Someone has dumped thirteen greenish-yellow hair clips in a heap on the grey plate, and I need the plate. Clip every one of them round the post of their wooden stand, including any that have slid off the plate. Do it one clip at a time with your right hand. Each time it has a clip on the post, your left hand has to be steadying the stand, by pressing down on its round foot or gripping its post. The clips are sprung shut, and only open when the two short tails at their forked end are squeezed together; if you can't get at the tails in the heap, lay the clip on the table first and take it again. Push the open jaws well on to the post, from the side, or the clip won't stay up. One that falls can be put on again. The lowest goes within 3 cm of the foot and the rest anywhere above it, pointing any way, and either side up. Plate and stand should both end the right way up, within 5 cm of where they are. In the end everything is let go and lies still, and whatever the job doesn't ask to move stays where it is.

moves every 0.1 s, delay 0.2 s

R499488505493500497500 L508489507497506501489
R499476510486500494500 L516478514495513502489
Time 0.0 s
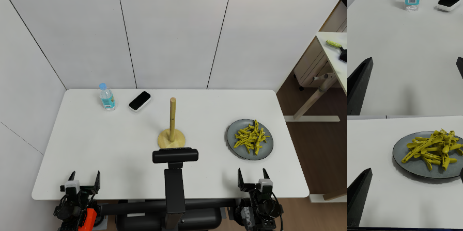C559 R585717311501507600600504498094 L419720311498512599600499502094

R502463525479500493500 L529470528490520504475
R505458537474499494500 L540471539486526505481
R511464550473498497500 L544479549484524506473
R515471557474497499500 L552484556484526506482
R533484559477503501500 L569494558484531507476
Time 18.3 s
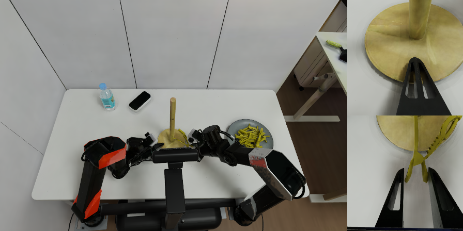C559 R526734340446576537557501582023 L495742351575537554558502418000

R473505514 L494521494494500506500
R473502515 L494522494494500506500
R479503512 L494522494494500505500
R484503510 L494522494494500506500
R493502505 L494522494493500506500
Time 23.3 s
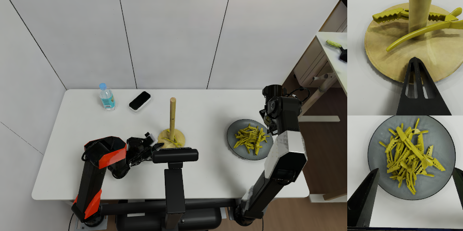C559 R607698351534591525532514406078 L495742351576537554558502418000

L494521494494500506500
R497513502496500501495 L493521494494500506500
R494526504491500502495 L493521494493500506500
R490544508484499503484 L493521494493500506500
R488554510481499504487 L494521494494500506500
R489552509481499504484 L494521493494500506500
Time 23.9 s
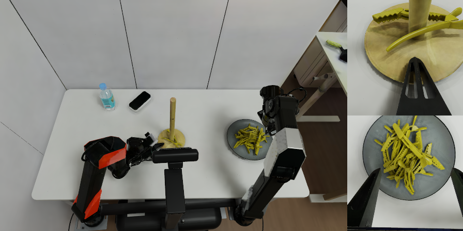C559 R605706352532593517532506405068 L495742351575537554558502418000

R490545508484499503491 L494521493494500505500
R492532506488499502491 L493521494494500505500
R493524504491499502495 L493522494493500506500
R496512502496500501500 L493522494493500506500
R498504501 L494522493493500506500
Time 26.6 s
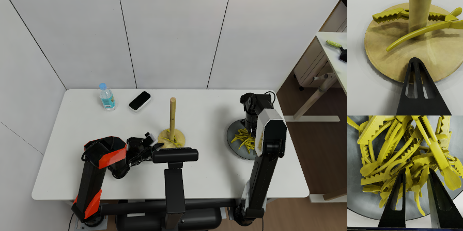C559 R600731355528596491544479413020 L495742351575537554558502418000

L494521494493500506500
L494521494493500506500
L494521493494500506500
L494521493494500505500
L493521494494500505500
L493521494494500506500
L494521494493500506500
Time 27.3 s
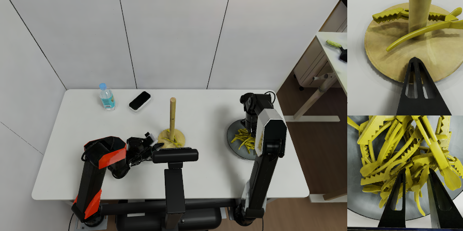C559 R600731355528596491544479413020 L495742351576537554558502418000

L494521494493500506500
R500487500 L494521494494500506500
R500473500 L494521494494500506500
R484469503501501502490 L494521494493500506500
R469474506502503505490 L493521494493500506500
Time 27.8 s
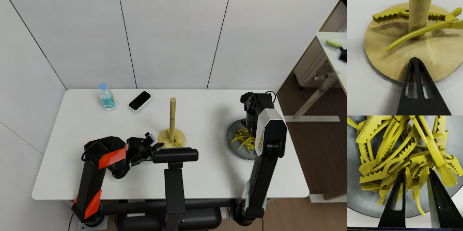C559 R600727355528596490544478413020 L495742351575537554558502418000

R449493508502504509490 L493521494494500506500
R439508509503505510490 L494521494494500505500
R434517507502504511490 L494521493494500505500
R434517507502504511490 L494521493494500506500
R435517506502505511490 L494521494493500506500
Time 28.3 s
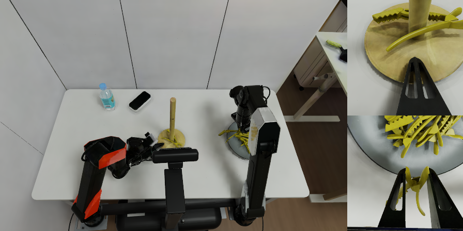C559 R578723358513599494537489408020 L495742351576537554558502418000

R434517507502505510490 L493521494493500506500
R435517506502504510490 L493521494494500506500
R435517506502504510490 L494521494494500506500
R444514506503504509490 L494521494493500506500
R452512505502503508490 L493521494493500506500
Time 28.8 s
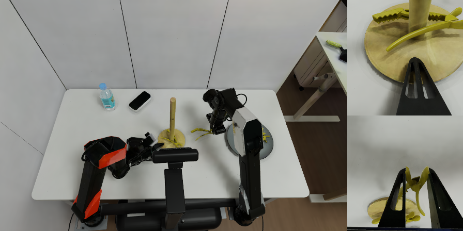C559 R547731361494600497528499404020 L495742351575537554558502418000

R465508503501502506490 L493521494494500506500
R475506502501501504490 L494521493494500506500
R486503501 L494521493494500505500
R494501500 L494521494494500505500
R497500500 L493521494493500506500
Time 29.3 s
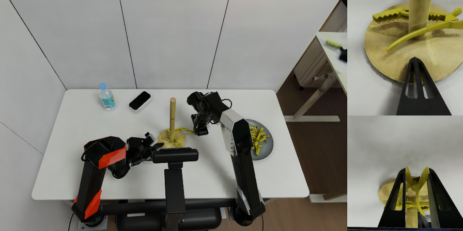C559 R532735363485599500525504403020 L495742351575537554558502418000

R498500500 L493522494493500506500
R498500500 L494521494493500506500
R498501500 L494521493494500506500
L494521493494500506500
L493521494494500506500
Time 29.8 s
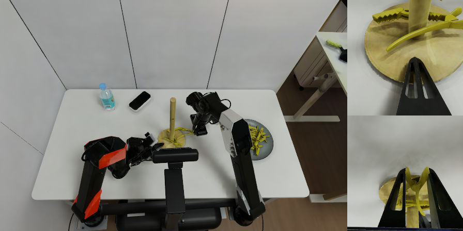C559 R532735363485599500524504403020 L495742351575537554558502418000

L493521494493500506500
L493521494493500506500
L494521494494500506500
R489500494 L494521494494500506500
R477500489 L494521494494500506500
R471500485 L493521494494500506500
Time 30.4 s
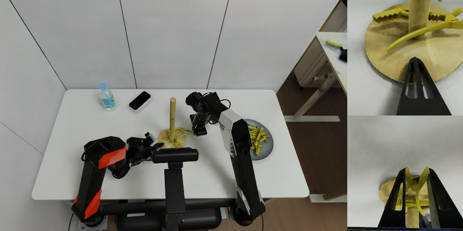C559 R530735362485599500523504403020 L495742351575537554558502418000

R472500487 L493521494493500506500
R478500491 L494521494493500506500
R482500494 L494521493494500505500
R491501497 L494521493494500505500
R498501499 L493521494494500506500
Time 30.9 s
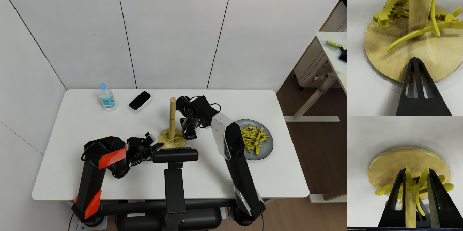C559 R519735357484599500524504403020 L495742351575537554558502418000

R502500500501501500529 L493521494493500506500
R502500500501501500529 L494522494493500506500
R502500500500500499524 L494522494493500506500
R502499500500500499506 L494521494494500506500
L494521494494500506500
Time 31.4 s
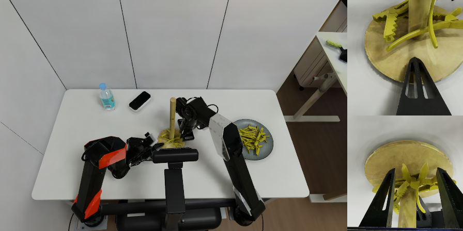C559 R517735356484599500524504403047 L495742351576537554558502418000

L494521494493500506500
L494521494493500506500
L494521494494500506500
L494520494494500506500
L494520494494500506500
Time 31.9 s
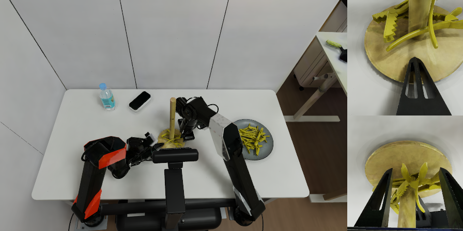C559 R517735356484599500524504403048 L495742351575537554558502418000

L493520494494500506500
L493520494494500506500
L493520494494500506500
L494520494494500506500
L493520494494500506500
R514493501 L493520494494500505500
R529485501500501499500 L493520494494500506500
R550476499503503495506 L494521494493500506500
R562473496504505491506 L494521494493500506500
R568473492504506489509 L494521494494500505500
R569474492505506488506 L494521494494500505500
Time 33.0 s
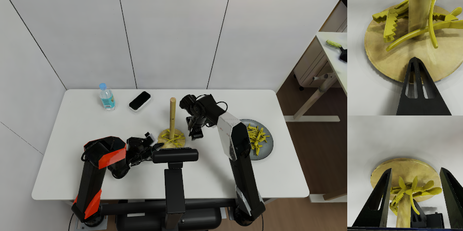C559 R533729357491600504521506402053 L495742351575537554558502418000

R570475491505506488508 L494521494494500506500
R570474491505506488506 L494521494494500506500
R570475491505506488509 L494521494493500506500
R569475491505506488506 L494521494493500506500
R568475490505507488508 L494521494494500506500
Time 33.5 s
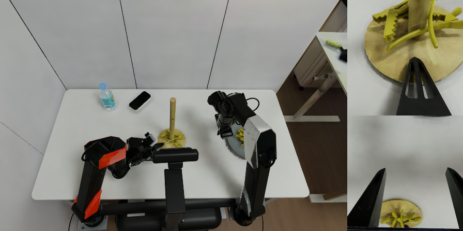C559 R567717354514598513515511402066 L495742351575537554558502418000

R568475491505507488506 L494521494494500506500
R560478492504506490507 L493521494494500506500
R553481493504506492505 L493520494494500505500
R538486495503504494500 L493520494494500505500
R528489496503504495500 L494521494494500506500
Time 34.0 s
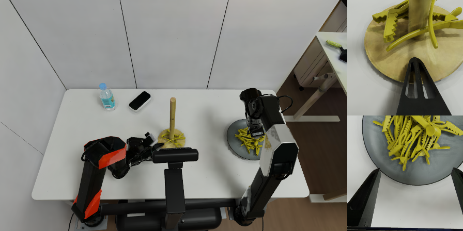C559 R595707351532593518510516402076 L495742351575537554558502418000

R513494499502502498500 L494521494493500506500
R505497500 L494521494493500506500
L494521494494500506500
L494521494494500506500
L494521494494500505500
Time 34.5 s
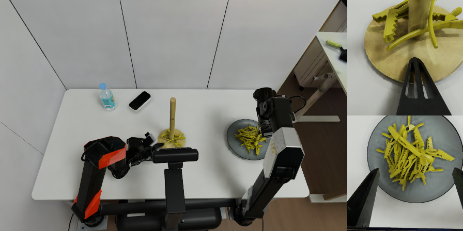C559 R604704350538591519506518402078 L495742351575537554558502418000

L494521494494500505500
L494521494494500506500
L494521494493500506500
L494521494493500506500
L494521494494500506500
L494520494494500506500
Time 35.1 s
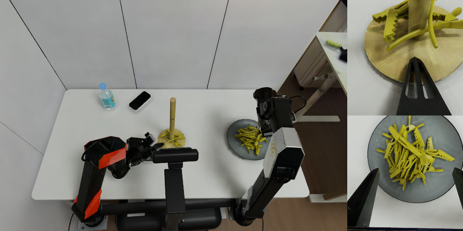C559 R604704350538591519506518402078 L495742351575537554558502418000

L493520494494500506500
R491512504498501503489 L493520494493500506500
R481525508495502506489 L493520494493500506500
R468543514491503510471 L494520494494500505500
R461555517489504513477 L494520494494500505500
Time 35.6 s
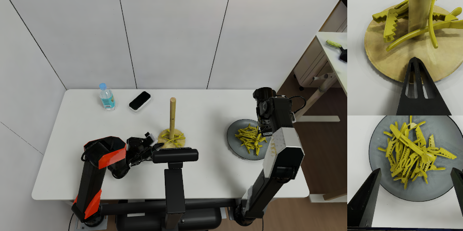C559 R602706352535592518504518402068 L495742351575537554558502418000

R462554516489503512471 L494521494494500505500
R467547513490503510482 L494521494494500506500
R476534509493502507483 L494521494494500506500
R483525506494501505492 L494521494494500506500
R492513502497501502500 L494521494494500505500
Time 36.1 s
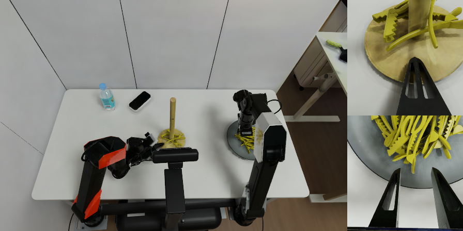C559 R585728359517599503496504400027 L495742351575537554558502418000

R497506501 L494521494494500506500
R499502500 L494522494494500506500
R499502499 L494522494493500506500
R499502499 L493522495493500506500
R499502499 L493522494493500506500
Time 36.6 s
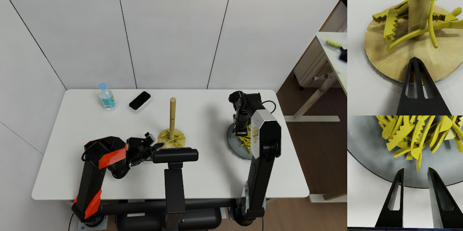C559 R583731360515599501495502400023 L495742351576537554558502418000

L494521494493500506500
L494521494494500506500
L494521493494500506500
L494521494493500506500
R499505499493501501500 L494521494493500506500
R498511499487501501500 L493520494494500506500
R499517501490501501500 L494520494494500505500
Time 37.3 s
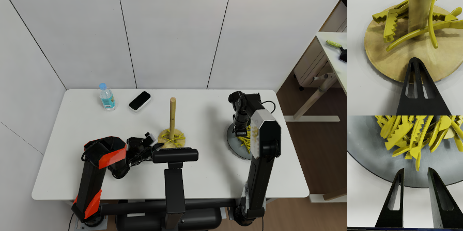C559 R583731360515599499495500400023 L495742351575537554558502418000

R500518502495501501500 L494520494494500505500
R501509500 L494520494494500506500
R501503499 L494520494494500506500
R501501500500500500476 L493520494494500505500
R501501500500500500476 L493521494494500505500
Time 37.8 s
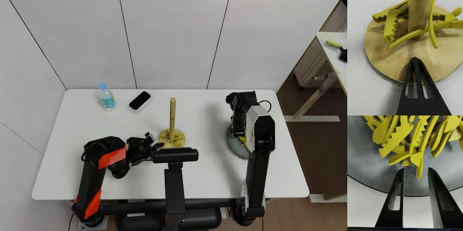C559 R583737360514598488494489401023 L495742351575537554558502418000

R501500500500500500488 L494521494494500506500
L494521494493500506500
L494521494493500506500
L494521494494500506500
L494520494494500506500
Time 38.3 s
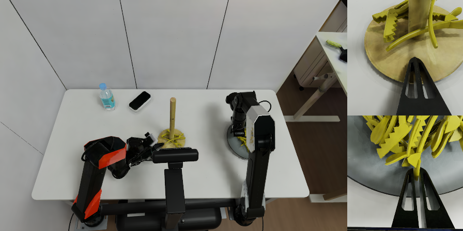C559 R583737360514598488494489401004 L495742351575537554558502418000

L494520494494500506500
L493520494493500506500
L493520494494500505500
L494520494494500505500
L494520494494500505500
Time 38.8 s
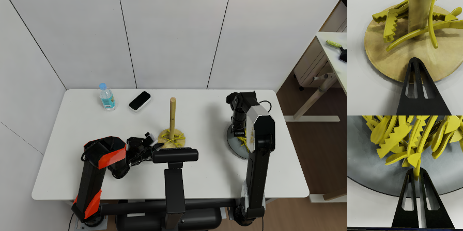C559 R583737360514598488494489401004 L495742351575537554558502418000

L494520494494500506500
L494521494494500506500
R499485500 L494521494494500506500
R498469499500498500496 L494521494494500506500
R486472494501480502496 L494521494494500505500
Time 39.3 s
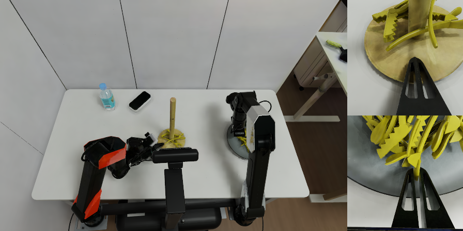C559 R583737359514598488494488401004 L495742351575537554558502418000

R473484487502462504496 L494521495494500506500
R464497480500454504496 L494521494493500506500
R464502478500453504496 L494521494493500506500
R464505477500453504496 L494521494494500506500
R464505477500453504496 L493521494494500506500
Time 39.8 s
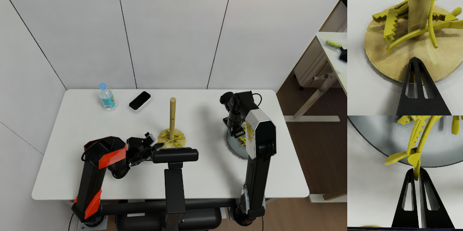C559 R572729353513599496551489415004 L495742351575537554558502418000

R464504477500453504496 L493521494494500505500
R464504477500453504496 L494521494494500505500
R464505477500453504496 L494521494493500506500
R463505477499453505496 L494521494493500506500
R464505477499454505496 L494521494494500506500
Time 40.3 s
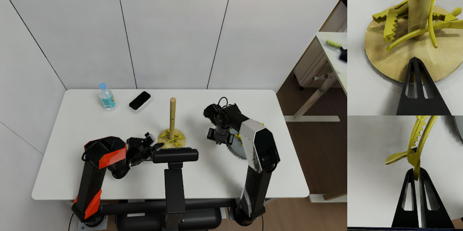C559 R555732343507600504598494481004 L495742351576537554558502418000

R465505478500456504496 L494521494494500506500
R474515483500468503496 L494521494494500506500
R482525488500479502496 L493521494494500506500
R493528493499490501496 L493521494494500506500
R497525495499496500496 L493521494493500506500
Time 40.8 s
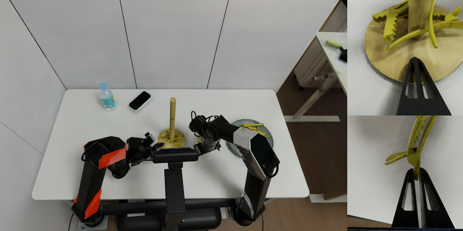C559 R542736335498600506591500541004 L495742351575537554558502418000

R500514498499499499540 L494521494494500506500
R500506499499499499540 L494521494494500505500
R499501500500499500532 L494521494494500505500
R499500500500499500513 L494521494493500506500
L494521494493500506500
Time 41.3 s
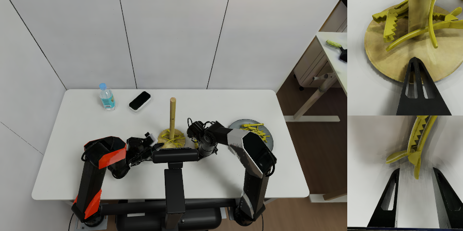C559 R541744334498600504589500546042 L495742351576537554558502418000

L494521494494500506500
L494521494494500506500
L494521494494500506500
L493521494494500506500
L493521494494500506500
L493521494494500506500
L494521494494500506500
L494521494494500505500
L494521494493500506500
L493521494493500506500
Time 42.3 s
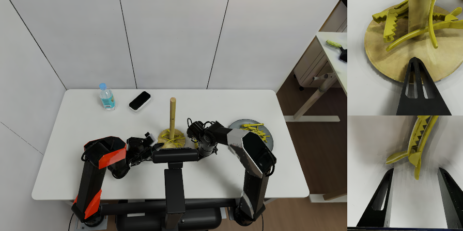C559 R541744334497600504589500546045 L495742351576537554558502418000

L494521494494500506500
L494521494494500506500
L494521494494500505500
R500488500502501501500 L493521494494500505500
R500475500504502501500 L494521494494500506500
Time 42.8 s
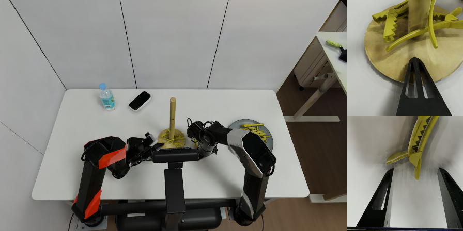C559 R541744334497600504589500547045 L495742351575537554558502418000

R497478502517509504500 L494521494493500506500
R494488504530515506500 L494521494493500506500
R494499498534516507500 L494521494494500506500
R494504497534516507500 L494521494494500506500
R495505496533516507500 L494520494493500506500
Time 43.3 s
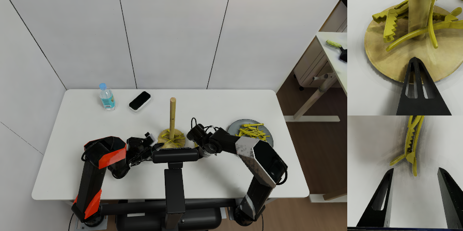C559 R539737337495592540596493527045 L495742351575537554558502418000

R496506496532515506500 L493520494493500506500
R496506496527513505500 L493520494494500506500
R496508496522510503500 L494520494494500505500
R497506497516507502500 L494520494494500505500
R499506497511505502500 L494520494494500505500
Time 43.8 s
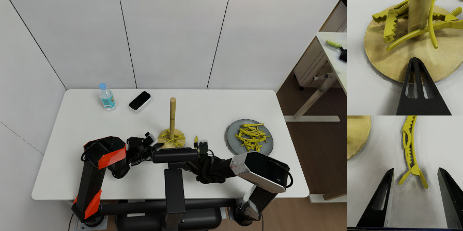C559 R537737337504558581600499497045 L495742351575537554558502418000

R500503498505503501500 L494521494494500506500
R501503499 L494521494494500506500
L494521494494500505500
L493521494494500505500
L494521494494500506500
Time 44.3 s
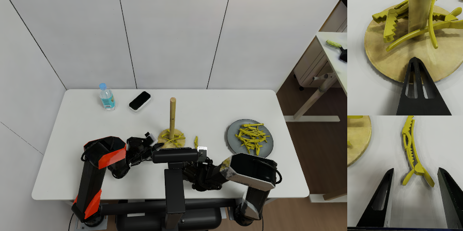C559 R536739337506550586600500493045 L495742351575537554558502418000

L494521494494500506500
L494522494493500506500
L494522494493500506500
R502507501 L494521494493500506500
R503513503500502500500 L494521494494500506500
R503516502 L493521494494500506500
R502514501 L493521494494500506500
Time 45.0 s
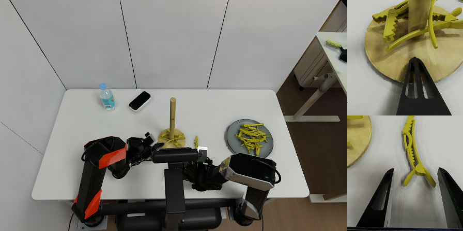C559 R536741337507550586600502491045 L495742351575537554558502418000

R501508500 L493521494493500506500
R501503500 L494520494493500506500
R501502499499500499460 L494520493494500506500
R501502499499500499460 L494520493494500505500
R500501500499499499467 L493520494494500505500
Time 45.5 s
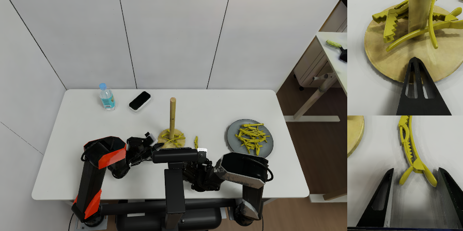C559 R537744337508550586600501490033 L495742351575537554558502418000

R500501500499499500477 L493521494494500506500
R500501500500500501477 L494521494494500506500
R500501499500500500477 L494521494494500505500
L494521494494500505500
L494522494494500506500
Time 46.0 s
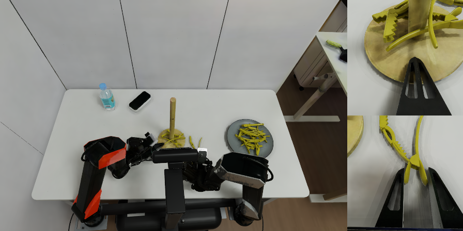C559 R537744338508550586600501490023 L495742351575537554558502418000

L494522494493500506500
L494522494493500506500
L494522494494500506500
L494521494494500506500
L494521494493500506500
L493521494493500506500
R500487500 L493521494493500506500
R500473500 L494521494494500506500
R499457501 L494521494494500506500
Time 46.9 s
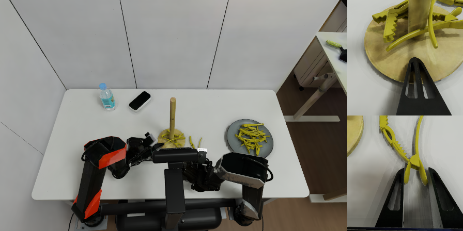C559 R537744337509550586600498491023 L495742351576537554558502418000

R496447503502501505490 L494520494493500506500
R494454504501487506490 L494520494493500506500
R493464505501474506490 L494520494494500505500
R500481505501466508490 L494520494494500505500
R503494505499462507490 L494520494494500505500
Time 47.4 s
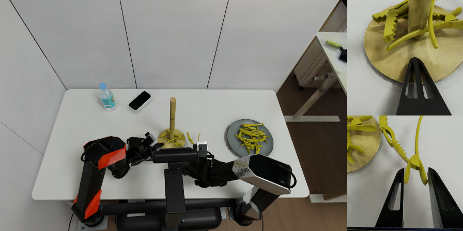C559 R535727337491554584599498512023 L495742351575537554558502418000

R507500505499462506490 L494521494494500506500
R508500507499464506490 L494521494494500506500
R504501512500471505490 L494521494494500505500
R501501518501477503490 L493521494494500505500
R493502519501488501490 L493522494494500506500
